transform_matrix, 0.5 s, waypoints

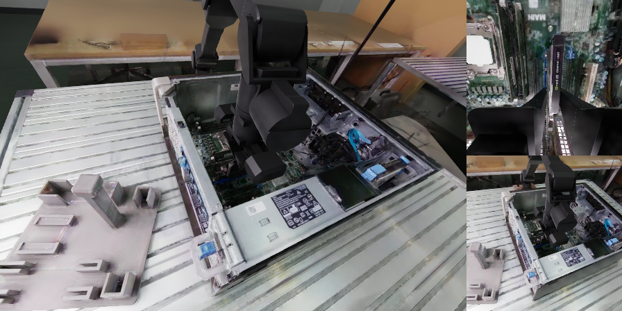R 421 182 89, 1 2 -100, 85 53 2, 12. Camera 678 157 398, -66 2 -75, -13 98 14
matrix: -0.533 0.846 0.007 0.421 0.846 0.532 0.018 0.182 0.012 0.016 -1.000 0.089; gripper: 0.012

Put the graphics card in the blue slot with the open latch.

matrix: -0.529 0.849 -0.006 0.421 0.848 0.529 0.015 0.182 0.015 0.003 -1.000 0.078; gripper: 0.000
